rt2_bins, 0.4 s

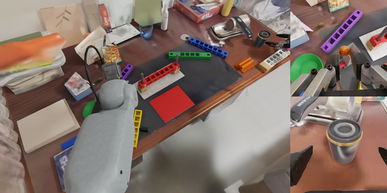R 659 -680 77, 89 16 -42, 18 -98 1, 100. L 665 225 195, 63 -14 -77, -22 -98 0, 17. Camera 231 308 814, 47 -22 -86, -44 -90 -1

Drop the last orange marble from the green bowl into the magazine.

0 128 128 128 128 128 128 1 126 119 128 128 128 128 231
